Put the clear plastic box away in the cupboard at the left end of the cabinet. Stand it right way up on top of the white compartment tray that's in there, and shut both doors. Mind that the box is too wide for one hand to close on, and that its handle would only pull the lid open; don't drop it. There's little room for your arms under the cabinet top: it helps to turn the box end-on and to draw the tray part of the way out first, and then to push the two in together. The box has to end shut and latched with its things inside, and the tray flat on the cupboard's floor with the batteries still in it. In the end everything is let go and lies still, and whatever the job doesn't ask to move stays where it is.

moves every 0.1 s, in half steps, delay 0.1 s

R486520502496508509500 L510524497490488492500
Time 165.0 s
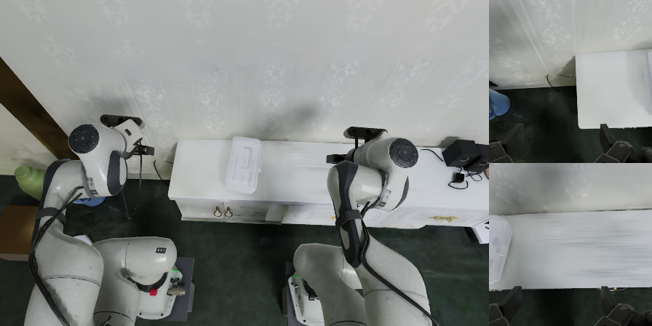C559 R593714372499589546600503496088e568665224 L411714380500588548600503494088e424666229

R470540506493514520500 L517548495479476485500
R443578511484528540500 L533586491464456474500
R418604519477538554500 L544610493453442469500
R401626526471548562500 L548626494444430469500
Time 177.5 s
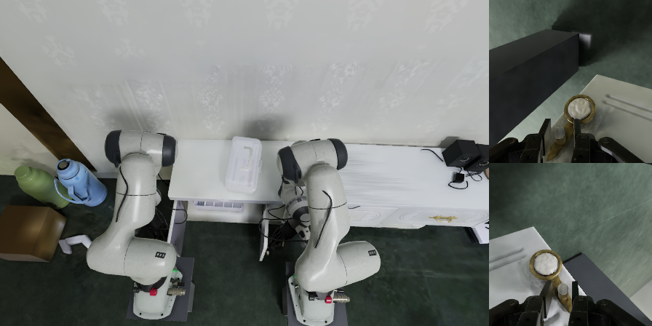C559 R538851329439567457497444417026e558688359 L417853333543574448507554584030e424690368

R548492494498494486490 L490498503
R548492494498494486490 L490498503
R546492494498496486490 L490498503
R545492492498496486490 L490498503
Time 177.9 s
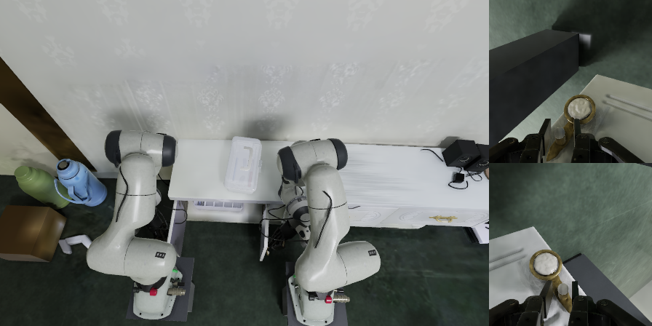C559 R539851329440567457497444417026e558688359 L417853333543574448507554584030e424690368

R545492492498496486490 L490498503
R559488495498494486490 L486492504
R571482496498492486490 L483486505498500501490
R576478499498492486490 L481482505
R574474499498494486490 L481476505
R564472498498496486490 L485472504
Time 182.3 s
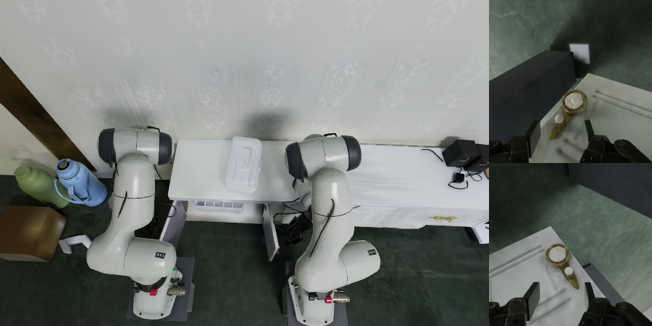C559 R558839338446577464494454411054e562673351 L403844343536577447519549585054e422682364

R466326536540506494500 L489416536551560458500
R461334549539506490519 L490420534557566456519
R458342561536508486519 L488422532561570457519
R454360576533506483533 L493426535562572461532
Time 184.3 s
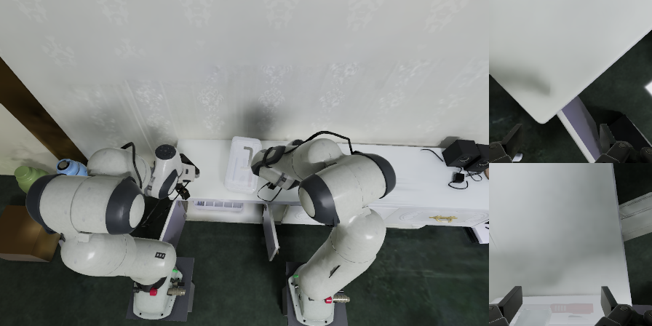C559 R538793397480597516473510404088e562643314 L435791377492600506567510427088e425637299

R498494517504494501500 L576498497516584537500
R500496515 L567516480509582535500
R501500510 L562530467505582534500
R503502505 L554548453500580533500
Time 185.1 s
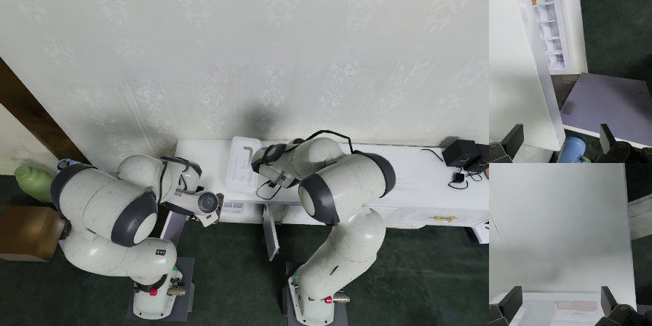C559 R538793399479596517476512404088e562643314 L450798364471589535476529407088e433639302

L581632454487586537500
L593646484488582532500
L596658504487580530500
L591664530490570525500
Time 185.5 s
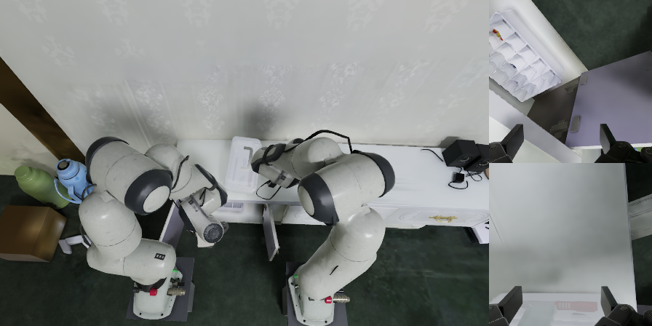C559 R538793400479596517476512404088e561643315 L457812357473584548432518429088e439646323

L577668548490564523500
L563662568492558523500
L554656581495554520500
L550648588499552519500
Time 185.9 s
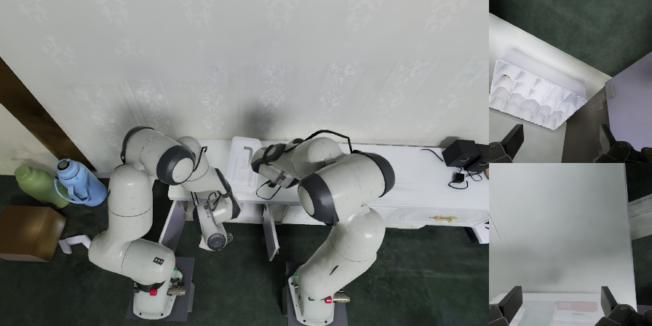C559 R538793400479596517476512404088e561643315 L468831363484582554410510458088e447664346

L548642589503552520500
L541626576505544517500
L537612563505538517500
L525584539504524514500
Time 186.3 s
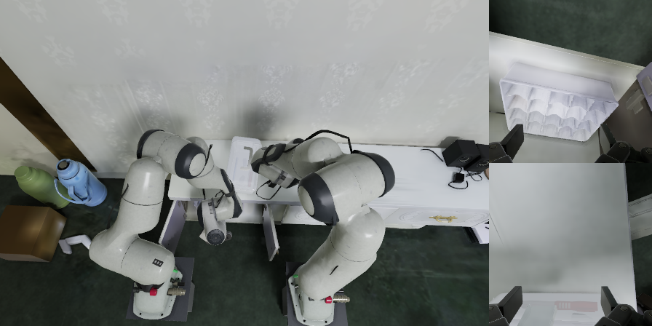C559 R538793400479596517476512404088e561643315 L474847375493581558402504482088e451679357

L514558523503514510500
L507538513502508508500
L502526508502504506500
L500522508502504506500
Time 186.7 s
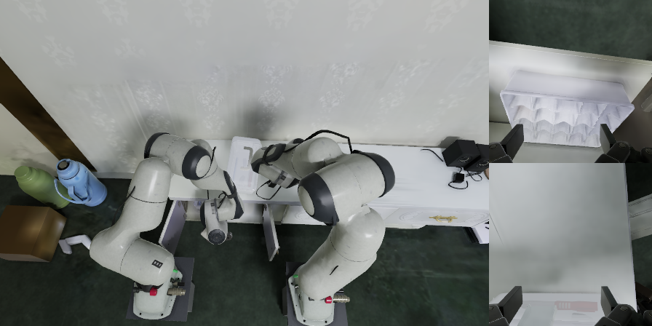C559 R538793400479596517476512404088e561643315 L476853378495580559401502489088e453686359

L500522508502502506500
L500522506502502506500
L499520502
L498514499
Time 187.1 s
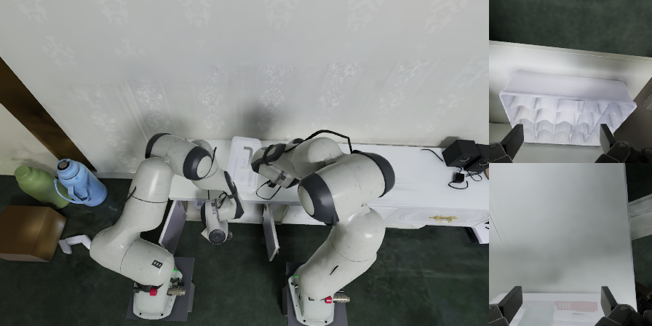C559 R538793400479596517476512404088e561643315 L476854379495580560400500491088e454688360

L498508499
hold
L498494501
L496492501
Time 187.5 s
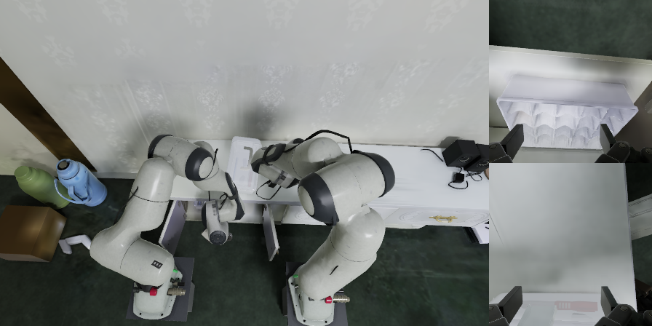C559 R538793400479596517476512404088e561643315 L477857379494580560400500491088e455690360

L496492501
L496492501
L496492501
L498492501
L498492501
L500492500
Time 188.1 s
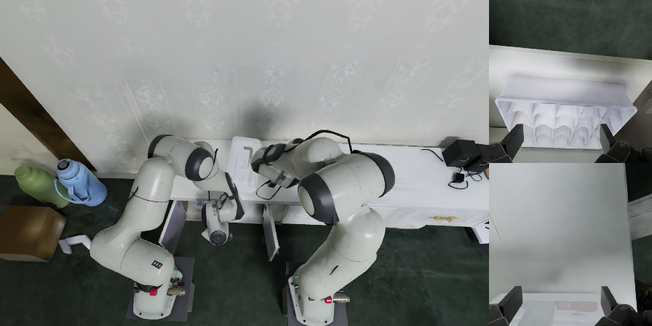C559 R538793400479596517476512404088e561643315 L476857379493580560400499490088e455690360

L500492500
L499494498
L499494496
L498496494
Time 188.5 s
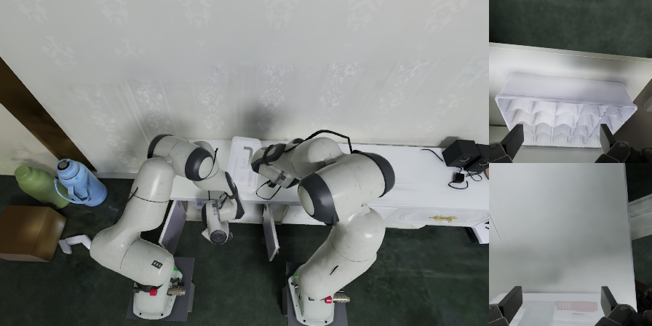C559 R538793400479596517476512404088e561643315 L476856380493579560401499490088e455690360

L498498494
L498498494
L501498496
hold
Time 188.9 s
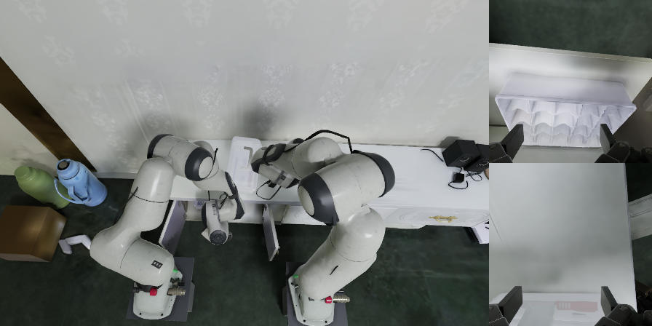C559 R538793400479596517476512404088e561643315 L476856379493579560400499490088e455689360

hold
hold
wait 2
L506516521510504499460
L507530544522508498460
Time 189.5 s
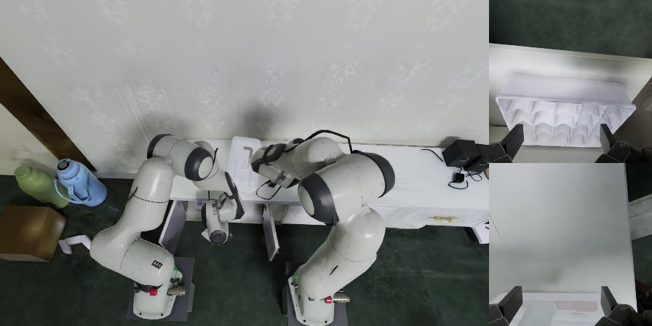C559 R538793400479596517476512404088e561643314 L476856379493580560400499490087e455689360

L512548569535514499460
L518572582543520499462
L521594586545522498478
L522608585545522498487
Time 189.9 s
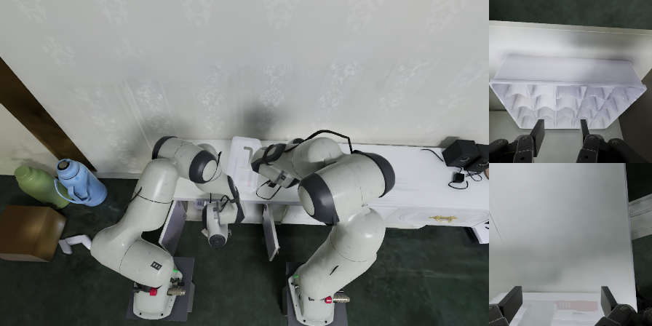C559 R538793400479596517476512404088e561643314 L476856389495568573400498496039e459694360

L521608571534518497500
L518600559526514495500e547634490
L515590550515510494500e536608488
L514578546509508494500
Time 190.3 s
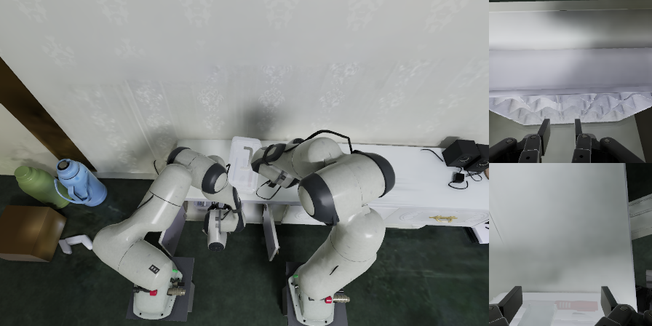C559 R538793400479596517476512404088e561643314 L478867398499556583400496502032e465710360

L513572542507506494500
L510572539502506493500
L505564526500506494492e514562490
L502556516499506496492e517552487
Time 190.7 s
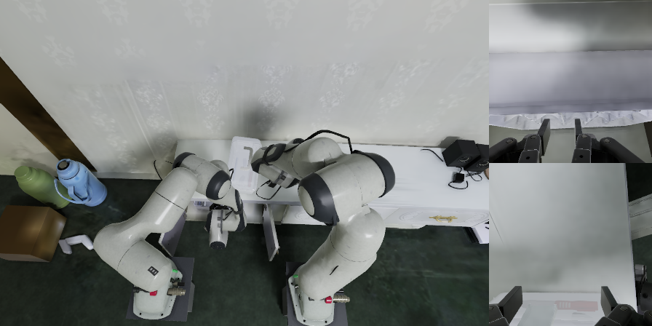C559 R538793400479596517476512404088e561643314 L479872404500553585400497502032e468718359

L502546506499506496481
L504538501501506496488
L502536499501504496477
L498536501501504496488
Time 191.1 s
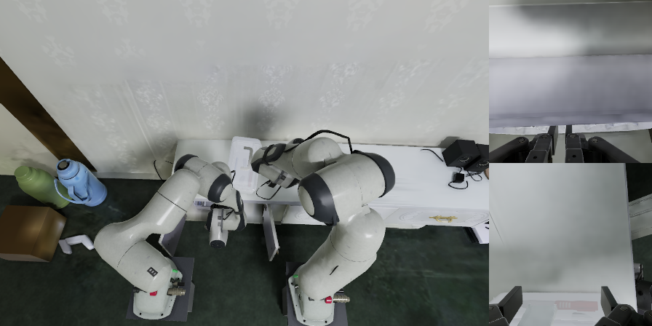C559 R538793400479596517476512404088e561643314 L480875405501553585400497503012e470720358

L494520500499504496489e521518484
L495504497e523498484
L496492491
L494478485495502497500
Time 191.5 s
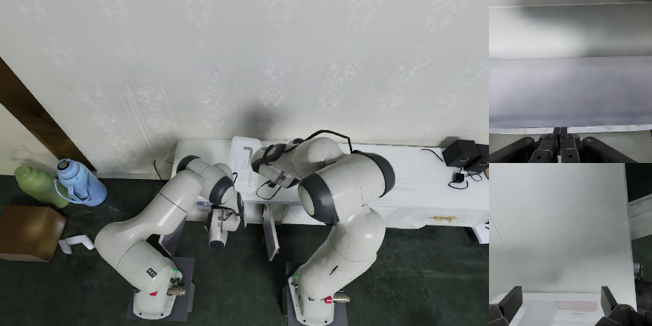C559 R538793399479596517476512404088e561643314 L480875405502552585400498504002e471720356

L495476458493500498498
L495476433493500498498
L494480406e534474472
L495484388e539484467
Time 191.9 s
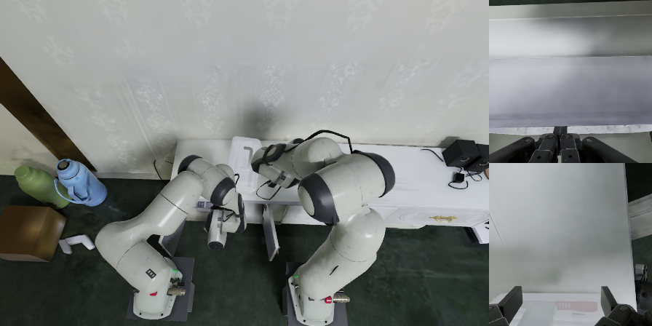C559 R538793399479596517476512404088e561643314 L480875401503555584400499505002e474719355

L495486379
L497488379501500498498
L495492396
L492498413505498497498
